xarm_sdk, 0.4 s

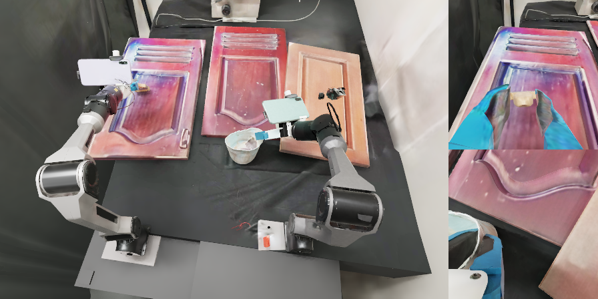R 329 -163 92, 46 42 -78, 34 -90 -28, 7. L 543 319 163, 85 3 -53, 4 -100 1, 24. Camera -160 -35 883, 48 0 -88, -1 -100 -1
right.set_servo_cartesian([328.7, -163.3, 91.6, -160.5, -33.6, 9.5])
right.set_gripper_position(44)
left.set_servo_cartesian([542.5, 318.9, 162.8, 178.7, -58.1, 3.5])
left.set_gripper_position(148)

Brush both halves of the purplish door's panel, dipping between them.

right.set_servo_cartesian([328.8, -163.1, 91.7, -160.4, -33.7, 9.5])
right.set_gripper_position(31)
left.set_servo_cartesian([519.1, 318.6, 153.1, 179.0, -56.4, 3.3])
left.set_gripper_position(0)
